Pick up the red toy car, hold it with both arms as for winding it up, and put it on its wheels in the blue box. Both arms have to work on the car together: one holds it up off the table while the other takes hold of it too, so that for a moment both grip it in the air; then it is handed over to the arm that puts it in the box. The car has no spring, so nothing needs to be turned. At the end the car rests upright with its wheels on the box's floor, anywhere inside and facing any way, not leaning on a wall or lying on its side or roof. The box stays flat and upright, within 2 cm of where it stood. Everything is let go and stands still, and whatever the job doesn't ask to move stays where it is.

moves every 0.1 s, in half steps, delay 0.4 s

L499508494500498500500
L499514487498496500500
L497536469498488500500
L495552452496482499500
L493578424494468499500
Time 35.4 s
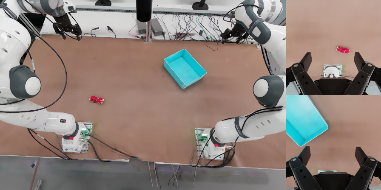C566 R649683424503600496600497498087e640619307 L388677423497600491600502495088e378616310

L492594402492458498500
L493602389491448496500
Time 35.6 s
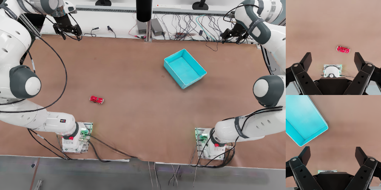C566 R649683424503600496600497498087e640619307 L388679422497599490600502496088e378616310

L495606384492444492500
L496604388490438489500
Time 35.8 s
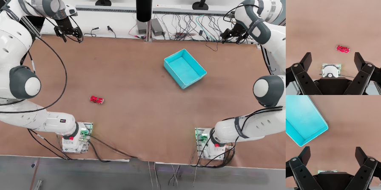C566 R649683424503600496600497498087e640619307 L388683420497599488600503500088e378616309

L497602392490436489500
L500598397490434489500
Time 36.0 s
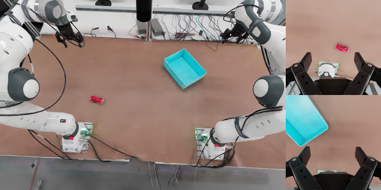C566 R649683424503600496600497498087e640619307 L387690415497599484599504510088e378616306

L503598402493434488500
L506596405493434488500
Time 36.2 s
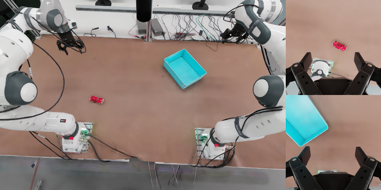C566 R649683424503600496600497498087e640619307 L387699407500598481597504523088e378615302

L508596405493434486500
L510598408493434486500
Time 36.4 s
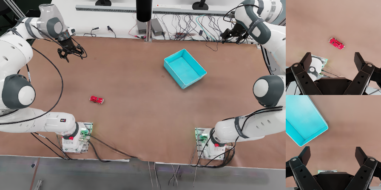C566 R649683424503600496600497498087e640619307 L386707400505597477592504538088e377615298

L511600410495432485500
L514604413497434485500
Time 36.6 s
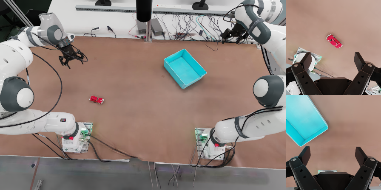C566 R649683424503600496600497498087e640619307 L386715394511596475585504552088e377614295

L516608413497436485500
L520612414499438485500
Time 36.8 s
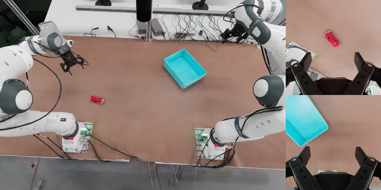C566 R649683424503600496600497498087e640619307 L386723387517595474576503565088e377614293

L524618417499442487500
L527612428500452490500
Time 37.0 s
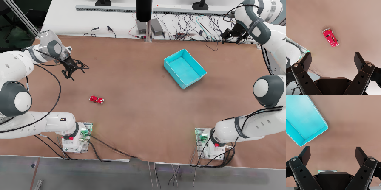C566 R649683424503600496600497498087e640619307 L387731382525594475565503576088e376614290

L529604439500462492500
L531586458501476494500
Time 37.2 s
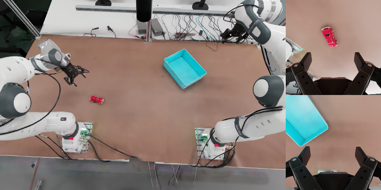C566 R649683424503600496600497498087e640619307 L388740376532592478553502585088e376614289

L531576474501488496500
L528558488
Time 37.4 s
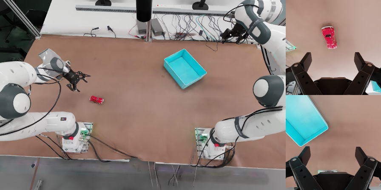C566 R649683424503600496600497498087e640619307 L390750370537591482541501591088e376615288

L522544495
L514526501
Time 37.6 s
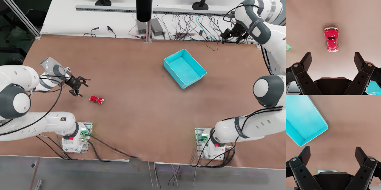C566 R649683424503600496600497498087e640619307 L391757365541590486531501595088e376614289

L510514502
L509504506
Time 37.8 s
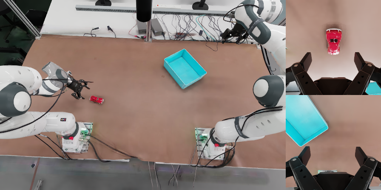C566 R649683424503600496600497498087e640619307 L394763362542590487528501596088e376614293

L508500508
L508500508
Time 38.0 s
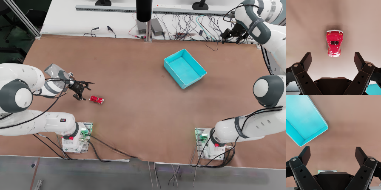C566 R649683424503600496600497498087e640619307 L395766362542590486528502596088e376614296

L508500508
L509500506
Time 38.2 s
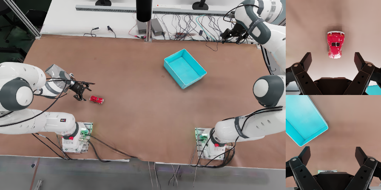C566 R649683424503600496600497498087e640619307 L394767361541590486528502596088e376615297

L505502503
hold
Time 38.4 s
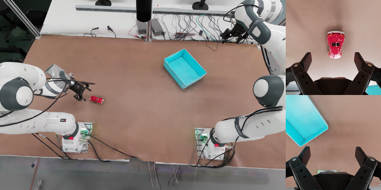C566 R649683424503600496600497498087e640619307 L395767362541590486528502596088e376615297

hold
hold
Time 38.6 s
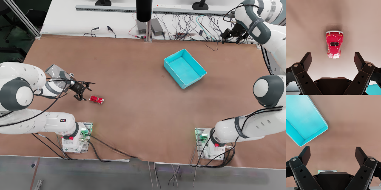C566 R649683424503600496600497498087e640619307 L395767362542590487528501596088e376615297

hold
hold
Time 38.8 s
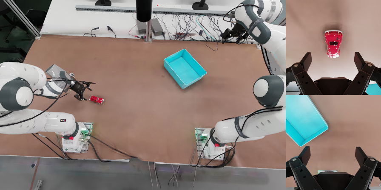C566 R649683424503600496600497498087e640619307 L396767362542590488528500596088e376615297

hold
hold
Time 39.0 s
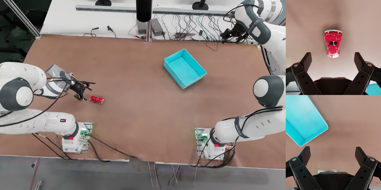C566 R649683424503600496600497498087e640619307 L396767362542590488528500596088e376615297

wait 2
L506510499
L511522498
L518538494
L521548491
L521550489
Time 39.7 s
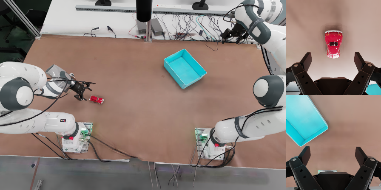C566 R649683424503600496600497498087e640619307 L396767362542590488528500596088e376615297

L517542490
L514534495
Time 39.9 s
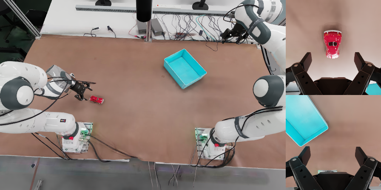C566 R649683424503600496600497498087e640619307 L397768363543590488527499596088e376615299

L510526500
L510520502
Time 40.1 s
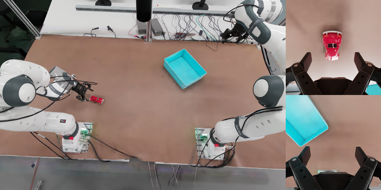C566 R649683424503600496600497498087e640619307 L398771362543590489527499596088e377615303

L510518500
L510516500
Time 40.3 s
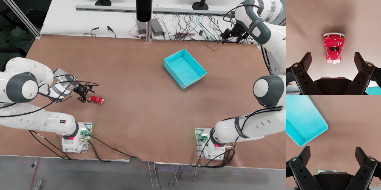C566 R649683424503600496600497498087e640619307 L399775361542590488528500596088e378616307

L508516500
L508516500
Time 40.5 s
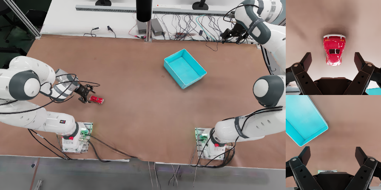C566 R649683424503600496600497498087e640619307 L400777361542590488528500596088e379616310

L506512501
L504506501
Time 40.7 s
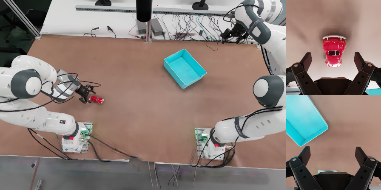C566 R649683424503600496600497498087e640619307 L401778361542590488528500596088e379617311

L503502503
hold
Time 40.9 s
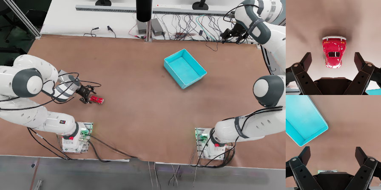C566 R649683424503600496600497498087e640619307 L401779360542590488528500596088e379617313

hold
hold
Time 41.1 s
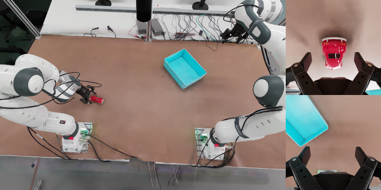C566 R649683424503600496600497498087e640619307 L402780360542590487528500596088e380618314

L502498500502500500460
L502498500502500500460
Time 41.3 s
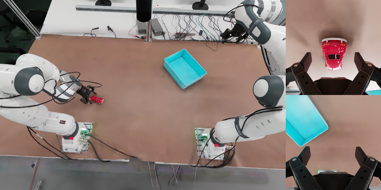C566 R649683424503600496600497498087e640619307 L402780360542590487528501596088e380618315

L500498498500500500460
L500498498500500500460
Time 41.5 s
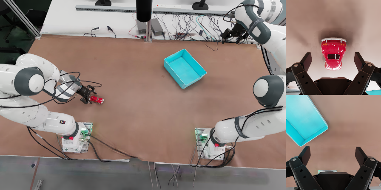C566 R649683424503600496600497498087e640619307 L402780361542590487528500596088e380618315

L499498498500500500460
L499498498500500500460
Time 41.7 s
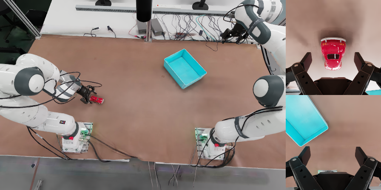C566 R649683424503600496600497498087e640619307 L402780361542590488528500596079e380618315

L499498498500500500460
L499498498500500500460
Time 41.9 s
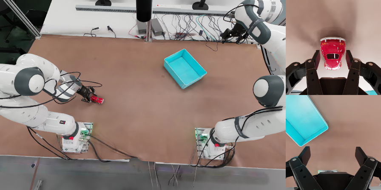C566 R649683424503600496600497498087e640619307 L402780361542590488528500596052e380618315

L499498498500500500460
hold
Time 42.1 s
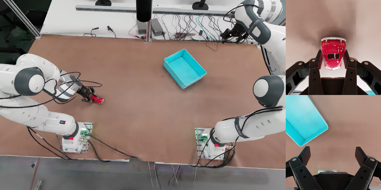C566 R649683424503600496600497498087e640619307 L402780361542590488528500596045e380618315

hold
hold
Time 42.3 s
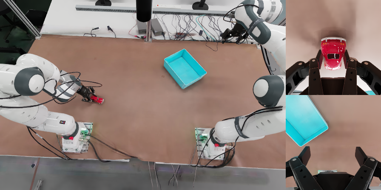C566 R649683424503600496600497498087e640619307 L402780361542590488528500596045e380618315

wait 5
R490502498 L500488500
R481502495502496500500 L500478502
R449506488502490500500 L504448507
R424508482506484501500 L509418514
R386512471510472500500 L532380528498496500490
R359514461514462501500 L550352541500494498490
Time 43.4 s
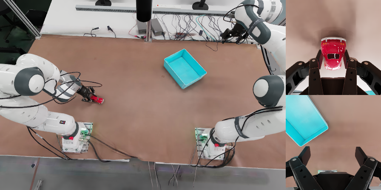C566 R649683424503600496600497498087e640619307 L402780361542590488528500596045e380618315

R348514450516452504500 L576350551502490500490
R347516445518446504500 L597356560502490500490
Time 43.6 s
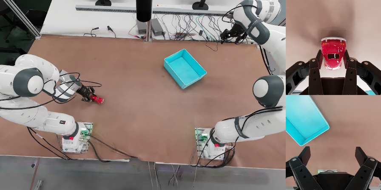C566 R645684423503600496600497502087e639619306 L403777362542590487529500596045e379617310

R353518445517442506500 L618382565500490502490
R358520448517442508500 L634404567497490503490
